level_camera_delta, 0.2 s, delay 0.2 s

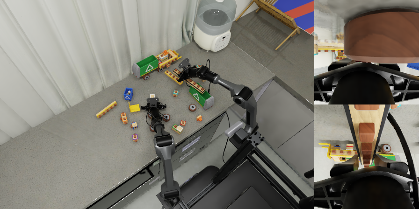R 162 1140 939, -51 70 49, -70 -1 -72, 31. L -28 1270 804, -6 39 92, -100 1 -7, 31. Camera 1302, 0 85 52, 100 0 0

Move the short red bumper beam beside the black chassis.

R500500500500500500469 L500514498501500500469
